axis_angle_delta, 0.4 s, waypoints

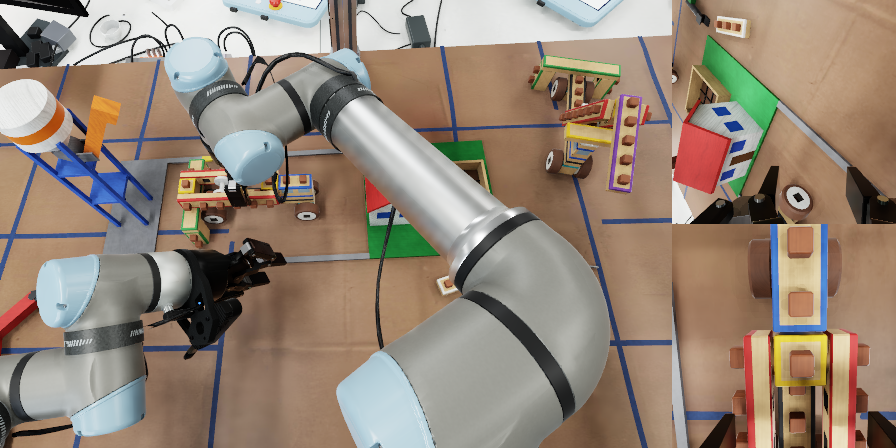R 606 189 105, 0 3 -100, -100 -2 0, 83. L 418 122 149, 31 -59 -75, -40 63 -66, 47. Camera 192 -19 828, 41 5 -91, 0 -100 -5

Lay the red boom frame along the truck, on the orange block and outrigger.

right position: 0.0 0.0 0.1; rotation: -0.06 0.58 0.81 0.4; gripper: 8.4
left position: 0.0 0.1 0.0; rotation: -0.21 -0.85 0.48 0.1
